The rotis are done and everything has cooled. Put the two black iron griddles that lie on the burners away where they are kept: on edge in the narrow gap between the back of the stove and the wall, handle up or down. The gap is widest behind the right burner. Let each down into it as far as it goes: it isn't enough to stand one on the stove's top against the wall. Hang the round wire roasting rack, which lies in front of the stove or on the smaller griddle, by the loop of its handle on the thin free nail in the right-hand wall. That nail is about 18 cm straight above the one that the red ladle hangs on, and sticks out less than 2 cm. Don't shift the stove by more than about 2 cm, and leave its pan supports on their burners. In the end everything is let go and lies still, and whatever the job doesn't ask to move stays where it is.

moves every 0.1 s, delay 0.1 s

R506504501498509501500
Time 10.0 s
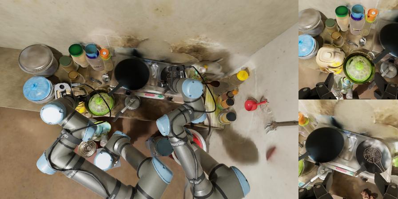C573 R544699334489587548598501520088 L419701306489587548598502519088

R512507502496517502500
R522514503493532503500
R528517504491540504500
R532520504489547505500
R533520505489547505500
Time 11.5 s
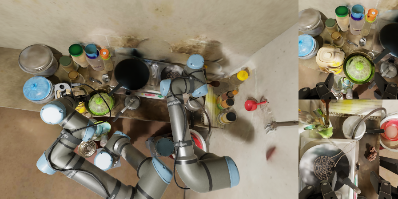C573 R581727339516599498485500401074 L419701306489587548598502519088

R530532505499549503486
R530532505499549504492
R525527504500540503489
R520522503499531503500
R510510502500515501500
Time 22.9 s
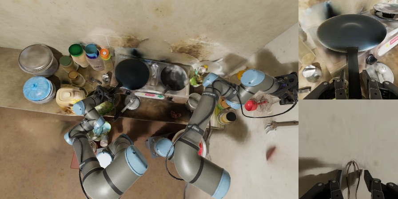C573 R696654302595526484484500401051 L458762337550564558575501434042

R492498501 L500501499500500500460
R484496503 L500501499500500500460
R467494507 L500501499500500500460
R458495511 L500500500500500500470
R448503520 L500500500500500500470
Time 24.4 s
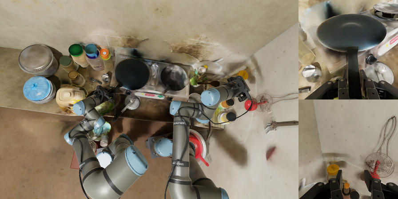C573 R650679322587531538541495409051 L458762337551564558575501434031

R474549508495458503500
R474550507496458503500
R474550508496458503500
R474552507495458503500
R473551507495459503500
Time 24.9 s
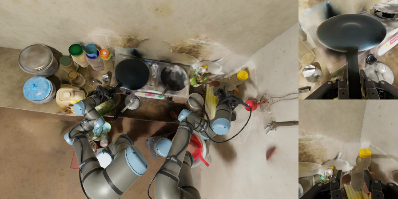C573 R638700326544538581589493455051 L458762337551564558575501434031

R473552506495459503500
R474551506495458503500
R474550506496458503500
R474549505496458504500
R478540504497466503500
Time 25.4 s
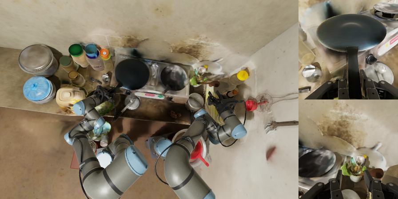C573 R626723329484546588598497519051 L458762337551564558575501434031

R484531503497473502500
R492517502499487501500
R497507501499494500500
hold
hold
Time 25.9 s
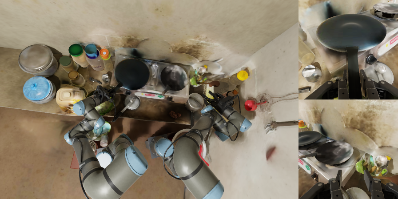C573 R621733330458547578588500547051 L458762337551564558575501434031

hold
hold
L501493500
L501486501
L501472502
L502463504499500500490
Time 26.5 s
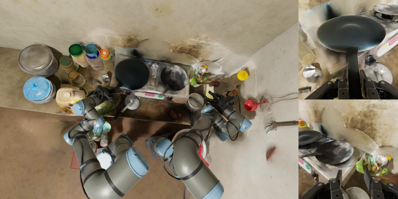C573 R621733330458548577588500547051 L458759336551564558575501434031

L506452507
L509447511
L514444516
L516445519
L522448521499499500490
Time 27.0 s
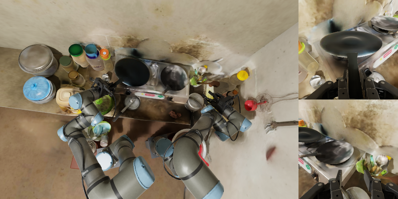C573 R621733330458548577588500547051 L462738341551564557575500434030

L526450521499497500490
L532454519499494500490
L535455517500492500490
L539458517500490500490
L541459519500489500490
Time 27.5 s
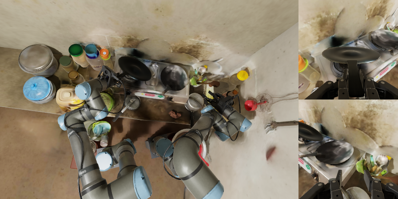C573 R621733330458548577588500547051 L475717349546565560580499440030

L542462523500489500490
L541464526500489500490
L539466530501488500490
L538469533501487500490
L536472539501487500490
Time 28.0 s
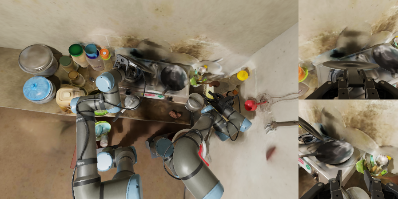C573 R621733330458548577588500547051 L492701360534565567590499455030

L534475542500487500490
L530479547500487500490
L527482549500486500490
L519476543500490500490
L514469535499493500490
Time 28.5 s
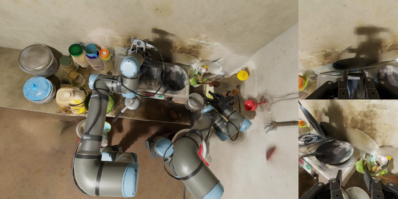C573 R621733330458548577588500547051 L506690380519565573597500475030

L508459526500497500490
L508454522
L512467522503496500490
L518480525503494499490
L524493528504492499490
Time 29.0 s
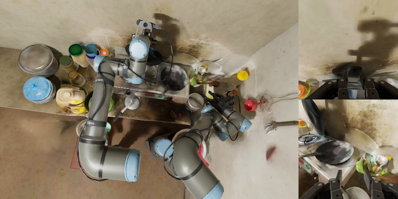C573 R621733330458548577588500547051 L511676392514565574598500482030

L524494529504492499490
L521496524504493500490
L516496519503495500490
L508496510502498500490
L504495504
